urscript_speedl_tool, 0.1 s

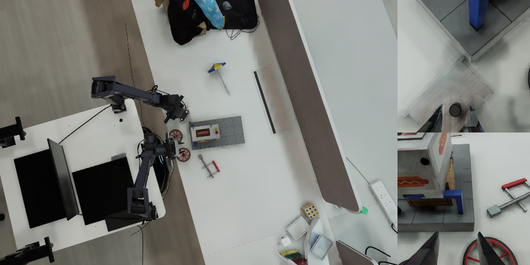R -85 1386 50, 91 41 12, 11 4 -99, 38. L -99 1442 228, 48 84 -23, -53 7 -84, 31. Camera 1469, 0 100 9, 100 0 0

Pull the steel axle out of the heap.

speedl(in_tool([0.075, 0.066, -0.002, -0.54, -1.42, 0.91]), a=5) # right
rq_move(146) # right
speedl(in_tool([-0.004, 0.002, 0.012, 0.00, 0.00, 0.00]), a=5) # left
rq_move(170) # left
